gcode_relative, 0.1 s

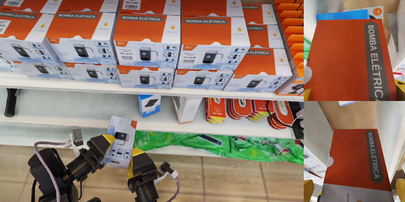R 173 99 149, 90 44 -3, -12 19 -97, 94. L 207 175 164, 74 -63 -23, 13 -21 97, 70. Camera 49 35 756, 47 3 -88, 6 -100 0

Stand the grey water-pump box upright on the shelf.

T1 G91 G1 X0.6 Y4.6 Z0.3 A0.0 B0.0 C0.0 S94.0
T2 G91 G1 X0.0 Y0.0 Z0.0 A0.0 B0.0 C0.0 S28.8
